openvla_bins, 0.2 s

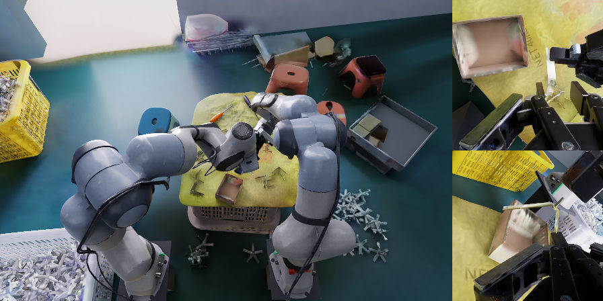R 69 69 1216, -54 82 -18, -71 -56 -43, 2. L 84 67 1149, 9 37 92, 48 -83 29, 36. Camera 1188, 0 -52 -85

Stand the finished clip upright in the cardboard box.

128 128 128 128 128 128 0 128 130 136 136 135 117 103
